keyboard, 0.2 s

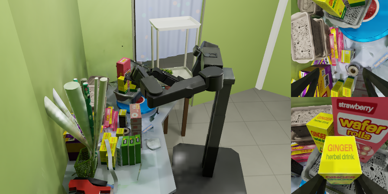R -73 1040 1753, -88 46 9, 10 0 99, 43. L -104 954 1535, -36 87 33, 92 39 -5, 77. Camera 1295, 0 56 83, 100 0 0

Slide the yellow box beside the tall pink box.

R> r1 w1 x10
